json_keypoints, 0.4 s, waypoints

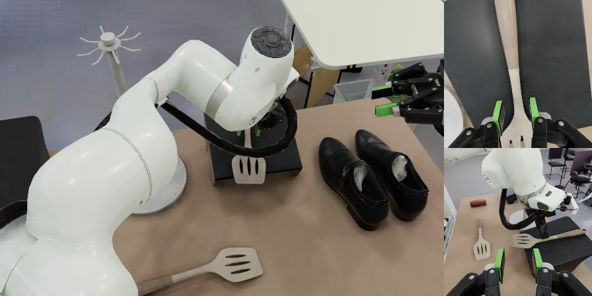R 472 -316 322, 25 92 -31, 96 -26 0, 42. L 629 -118 128, 31 -2 -95, -23 -97 -5, 38. Camera -10 93 857, 63 -14 -76, -22 -97 0
{"right": {"points": [442.4, -425.8, 359.8, 442.5, -307.7, 322.3, 502.4, -324.1, 322.0]}, "left": {"points": [591.5, -115.5, 242.0, 622.3, -145.9, 126.4, 635.4, -89.7, 129.6]}}

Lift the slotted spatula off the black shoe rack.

{"right": {"points": [442.4, -425.9, 359.8, 442.6, -307.8, 322.2, 502.2, -324.1, 322.0]}, "left": {"points": [600.2, -116.8, 216.5, 631.3, -147.8, 101.1, 644.6, -91.3, 104.1]}}
